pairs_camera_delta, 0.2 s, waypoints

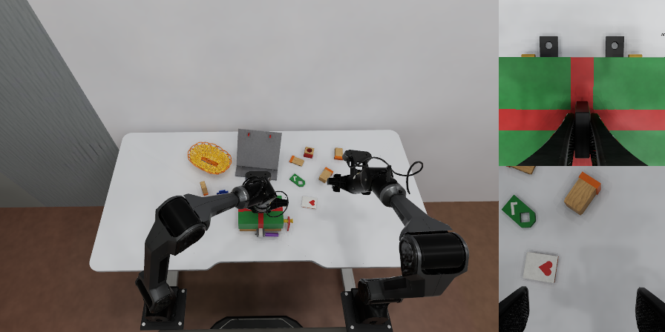R 310 65 985, -8 16 98, 99 10 7, 68. L 38 138 1020, 0 30 95, 100 -1 0, 10. Camera 1027, 0 -54 -84

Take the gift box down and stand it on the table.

R: position x=-4 y=+9 z=-12 rotation rx=+5.8 ry=-1.8 rz=+23.1 grip=-42 | L: position x=+0 y=+0 z=+0 grip=-10
